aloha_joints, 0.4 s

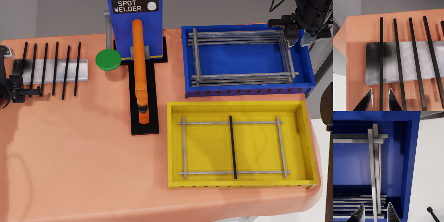R joints -4 146 148 -89 -2 -3, 492 -343 106, 0 1 -100, -4 -100 -1, 22. L joints 3 107 56 8 5 5, 468 309 55, 69 -7 -72, -9 -100 1, 16. Camera 1 -3 868, 41 -4 -91, -8 -100 1
[0.059, 1.865, 0.970, 0.140, 0.094, 0.088, 0.20, -0.075, 2.545, 2.578, -1.545, -0.036, -0.052, 0.27]

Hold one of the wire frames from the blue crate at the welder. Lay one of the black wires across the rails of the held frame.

[0.059, 1.997, 0.975, 0.289, 0.102, 0.087, 0.19, -0.055, 2.555, 2.458, -1.426, -0.023, -0.028, 0.27]
